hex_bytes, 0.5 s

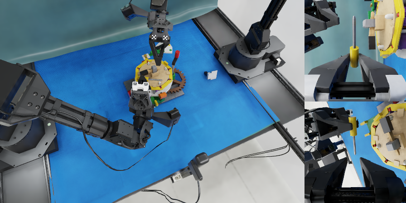R 28 424 367, -8 74 -67, 9 68 73, 21. L -21 470 322, 6 4 100, -2 100 -3, 12. Camera 646, 2 89 46, 100 -2 0

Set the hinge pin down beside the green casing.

7FE7FD8028007FE7F8AD88817DC8468AD8577F1FFF
